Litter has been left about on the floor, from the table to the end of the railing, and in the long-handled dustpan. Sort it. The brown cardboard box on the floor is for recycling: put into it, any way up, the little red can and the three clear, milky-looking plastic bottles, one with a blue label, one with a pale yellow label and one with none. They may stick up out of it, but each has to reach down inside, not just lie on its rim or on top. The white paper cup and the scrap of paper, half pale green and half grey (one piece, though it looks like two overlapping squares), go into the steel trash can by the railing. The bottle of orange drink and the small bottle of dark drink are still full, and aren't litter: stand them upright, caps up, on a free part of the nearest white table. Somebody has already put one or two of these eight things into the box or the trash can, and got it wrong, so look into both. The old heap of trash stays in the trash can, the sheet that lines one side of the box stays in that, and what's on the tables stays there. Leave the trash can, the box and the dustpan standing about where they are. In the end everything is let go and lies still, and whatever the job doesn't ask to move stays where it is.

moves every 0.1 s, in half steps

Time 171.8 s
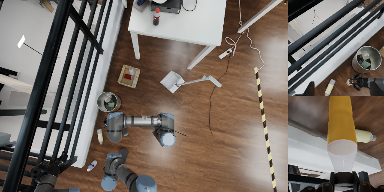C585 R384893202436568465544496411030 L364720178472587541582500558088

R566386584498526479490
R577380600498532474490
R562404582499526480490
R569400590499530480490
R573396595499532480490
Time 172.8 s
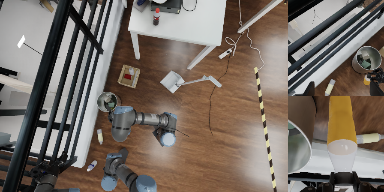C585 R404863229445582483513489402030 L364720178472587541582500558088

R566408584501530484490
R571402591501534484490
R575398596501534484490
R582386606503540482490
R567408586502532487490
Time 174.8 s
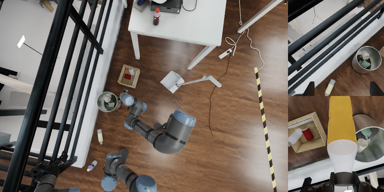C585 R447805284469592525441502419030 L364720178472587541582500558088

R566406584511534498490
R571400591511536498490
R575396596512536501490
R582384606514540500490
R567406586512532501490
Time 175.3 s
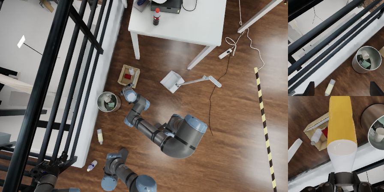C585 R458790299476590535426507433030 L364720178472587541582500558088

R571400591513534502490
R575394596515536503490
R582384606517540504490
R566404584514532505490
R571398591515534506490
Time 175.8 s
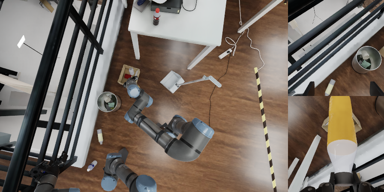C585 R469775313483587546415511448030 L364720178472587541582500558088

R575394596517536507490
R582382606519540508490
R567404586515532506490
R572400589517534507490
R576394594519534508490
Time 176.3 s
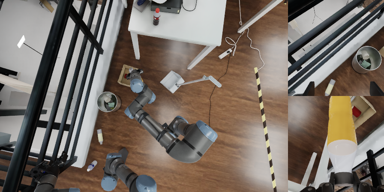C585 R480761326489583555407511465030 L364720178472587541582500558088

R583384604522538510490
R568404584519530508490
R572400589519532508490
R576396594519532511490
R582386606522536513490
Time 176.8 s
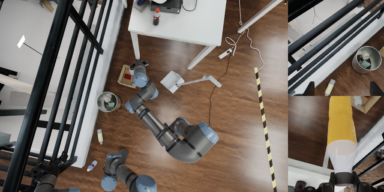C585 R491746340496577564402510482030 L364720178472587541582500558088

R567408586519528511490
R571402591521528512490
R576396594522530513490
R578394595522530513490
R578392595524530514490
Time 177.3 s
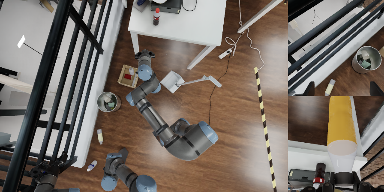C585 R501731355502569572400504499030 L364720178472587541582500558088

R557418572519522511490
R539444549511514508490
R522466528507508505490
R513480514503504502490
R507488507
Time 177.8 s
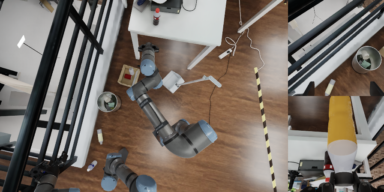C585 R507723362505565576400500506030 L364720178472587541582500558088

R505492503
R503496502
hold
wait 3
R501498506
R503492527
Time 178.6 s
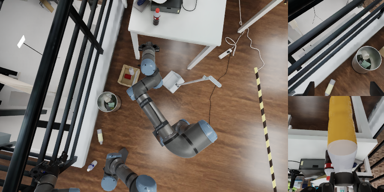C585 R508722362505564576400500507030 L364720178472587541582500558088

R512482560
R524472599497500501490
R541464638
R561458671
R586458699
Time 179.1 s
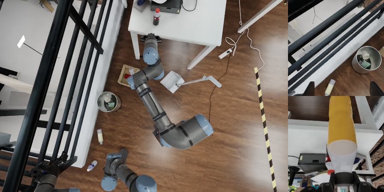C585 R512718378505565576400500507030 L364720178472587541582500558088

R612462714
R641470722
R615482670
R633490666
R647498656
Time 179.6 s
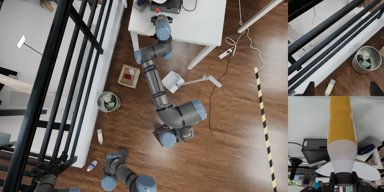C585 R530713408506565576400500507030 L364720178472587541582500558088

R666502654
R678508643
R673512623502500501490
R652516596
R617514569
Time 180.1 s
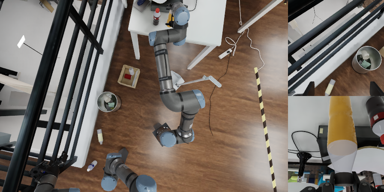C585 R554714428505565576400500507030 L364720178472587541582500558088

R577512544
R544508524
R521506512
R509504504
R503502502
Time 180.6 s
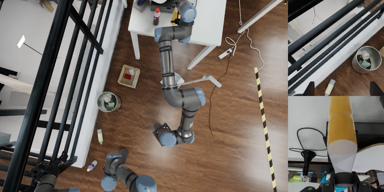C585 R562715432505565576400500507030 L364720178472587541582500558088

hold
hold
hold
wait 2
R500510500
R500520500
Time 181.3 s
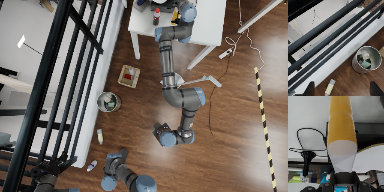C585 R562715432505565576400499507030 L364720178472587541582500558088

R500530500
R500538500
R499538497
R499536497
R499532497
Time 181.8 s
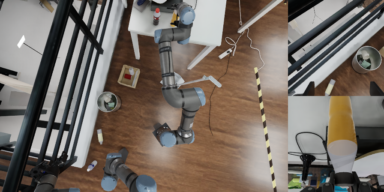C585 R562722433505565576400500507030 L364720178472587541582500558088

R499526497
R499518497
R499514497
R499506497501500498524
R499502497501500498524
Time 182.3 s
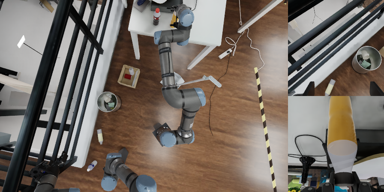C585 R562725432505565576400500507030 L364720178472587541582500558088

R501502498501500498524
R501502498501500498524
R501500498500500500516
hold
hold
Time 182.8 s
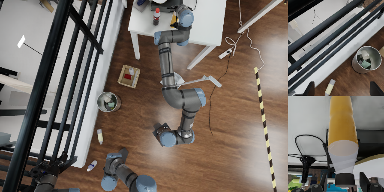C585 R562725432505565576400500507054 L364720178472587541582500558088

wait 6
R498484482
R498468464
R495442441500500500534
R494420425500500500534
R492400421500500500534
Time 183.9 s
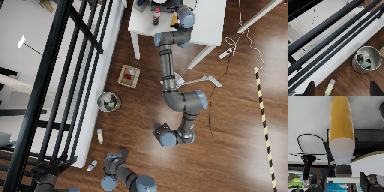C585 R561719426505565576400500507062 L364720178472587541582500558088

R494386421500500500533
R495388431500500500518
R496394439
R495424458
R497446473
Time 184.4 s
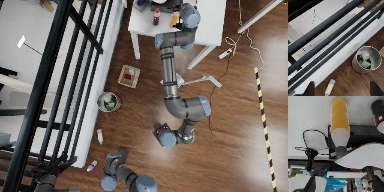C585 R561703416505565576400499507088 L364720178472587541582500558088

R499470484
R498484492
R499492497
R498496499
hold
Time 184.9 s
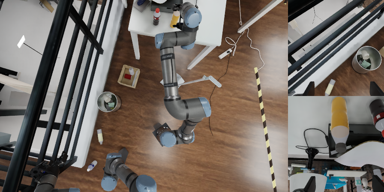C585 R561700415505565576400499507088 L364720178472587541582500558088

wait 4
L493510500501496498500
L468540500506488492500
L436584497511474481500
L402640493518458467500
L378696486526440455500
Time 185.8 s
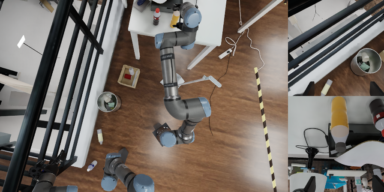C585 R560700415505565576400500507088 L358728178474587542576492565088

L371748476533424442500
L399706476528438453500
L414734467529428447500
L435754460533422442500
L457704468526436452500
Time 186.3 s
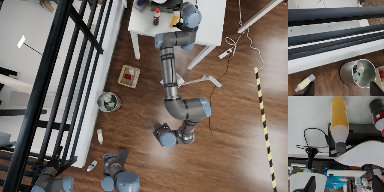C585 R560700415505564576400500507088 L342762174482586547542464583088

L475726463530426446500
L501730464534422441500
L523738463536414435500
L546728469537414433500
L559698478535420439500
